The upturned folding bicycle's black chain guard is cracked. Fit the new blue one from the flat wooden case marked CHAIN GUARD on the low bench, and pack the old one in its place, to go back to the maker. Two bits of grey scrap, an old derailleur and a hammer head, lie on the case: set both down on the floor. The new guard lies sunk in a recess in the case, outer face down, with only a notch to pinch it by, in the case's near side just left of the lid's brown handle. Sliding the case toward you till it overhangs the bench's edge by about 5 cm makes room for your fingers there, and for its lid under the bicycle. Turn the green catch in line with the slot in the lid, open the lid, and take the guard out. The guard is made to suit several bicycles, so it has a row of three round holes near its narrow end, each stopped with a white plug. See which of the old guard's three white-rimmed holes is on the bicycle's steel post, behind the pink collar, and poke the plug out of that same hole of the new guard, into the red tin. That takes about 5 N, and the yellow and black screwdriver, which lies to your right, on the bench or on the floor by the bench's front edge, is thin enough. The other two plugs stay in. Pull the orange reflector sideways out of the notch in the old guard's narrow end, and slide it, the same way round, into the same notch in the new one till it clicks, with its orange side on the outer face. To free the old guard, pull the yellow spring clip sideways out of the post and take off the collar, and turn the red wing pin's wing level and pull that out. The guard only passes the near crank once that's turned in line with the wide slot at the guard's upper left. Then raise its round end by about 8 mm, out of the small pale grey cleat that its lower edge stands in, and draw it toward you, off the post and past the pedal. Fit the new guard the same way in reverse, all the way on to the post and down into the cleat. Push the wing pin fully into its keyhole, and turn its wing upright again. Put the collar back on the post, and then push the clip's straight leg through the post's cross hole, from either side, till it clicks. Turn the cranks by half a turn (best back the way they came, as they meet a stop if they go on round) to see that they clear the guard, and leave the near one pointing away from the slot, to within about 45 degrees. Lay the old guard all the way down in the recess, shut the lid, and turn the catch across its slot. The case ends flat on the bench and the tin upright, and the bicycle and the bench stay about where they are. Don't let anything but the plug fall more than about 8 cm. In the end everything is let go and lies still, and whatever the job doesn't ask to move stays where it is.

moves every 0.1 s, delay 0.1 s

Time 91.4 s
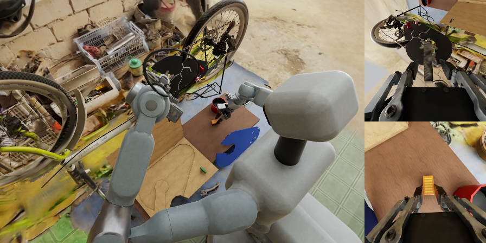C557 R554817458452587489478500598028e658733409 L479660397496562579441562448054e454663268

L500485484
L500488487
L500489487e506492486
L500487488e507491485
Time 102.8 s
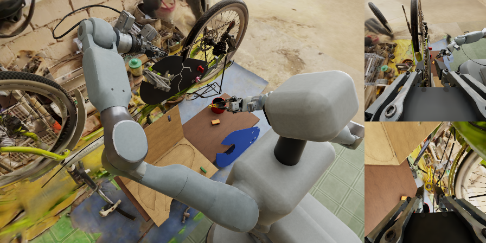C557 R548767451422554531481431570022e684725380 L484656434557565550566500425027e466629312

R500520495491502495490
R501529492487503493490
R500520496491502495490
R499521496491502494490
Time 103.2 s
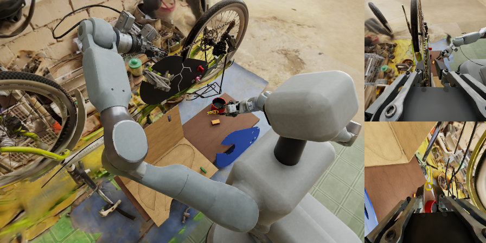C557 R549777448428564525478445580022e681727384 L484656434557565550566500425027e466629312

R500529494487503492490
R499521496491502495490
R499521497491502495490
R500530493486503492490
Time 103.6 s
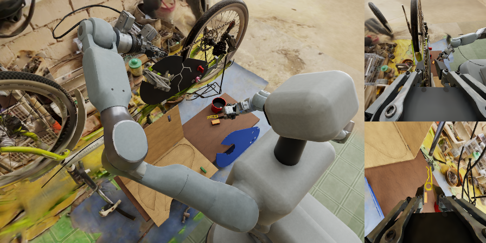C557 R549787446434574517477459588022e677730389 L484656434557565550566500425027e466629312

R499521496490503495490
R498521498491503495490
R499530494487503493490
R499521496490502495490
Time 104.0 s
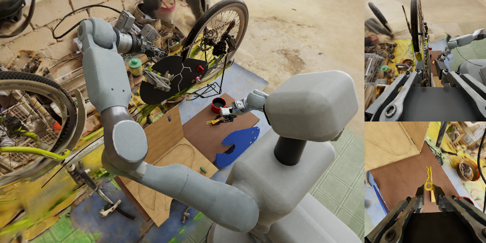C557 R549797443442581507477476594022e672733393 L484656434557565550566500425027e466629312

R499522497490503494490
R499527495488503493490
R499523496491502495490
R500518500495502497490
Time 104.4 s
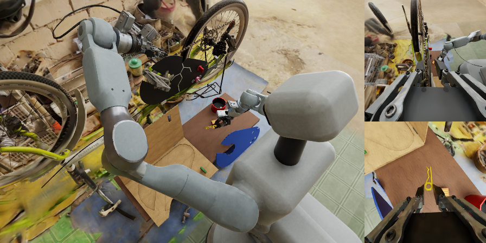C557 R549807441450586496479493598022e665736398 L484656434557565550566500425027e466629312

R500518499497501498490
R500518499e491510494
R499514499498500499490e492509493
R499510499
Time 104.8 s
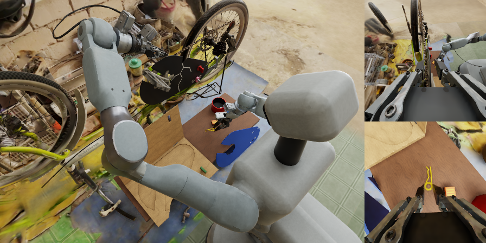C557 R549814440452587492480497598022e661739398 L484656434557565550566500425027e466629312

R500508502
R500507500
R499506500499501500490
R499506500
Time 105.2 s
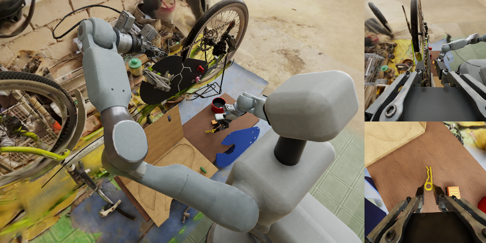C557 R549818440452587491480499598022e660740397 L484656434557565550566500425027e466629312

R499506500
R499505500
R499503501
R500501501e496504497
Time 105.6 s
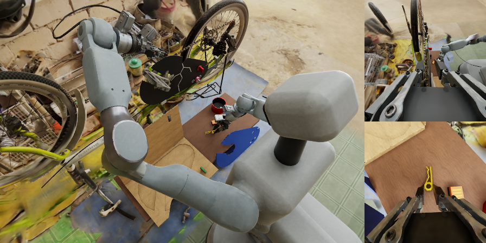C557 R549820440452587491481500598022e659741396 L484656434557565550566500425027e466629312

Re496504497
hold
hold
hold
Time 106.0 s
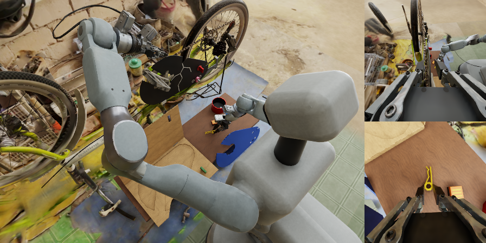C557 R549820440452587491481499598022e658742395 L484656434557565550566500425027e466629312

hold
R500499500499500500521
R499499500499500500521
R499499501500500499518
R500500501500500499506
hold
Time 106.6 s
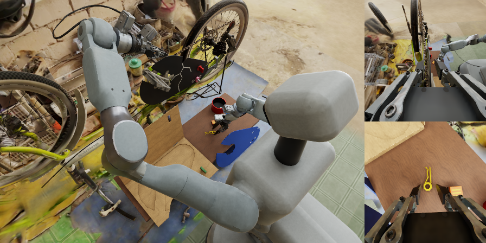C557 R549820440453588491481500598041e658742396 L484656434557565550566500425027e466629312

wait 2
R504476501502499501500
R507453503504499502500
R506444507511497506500
R505450506516495508500
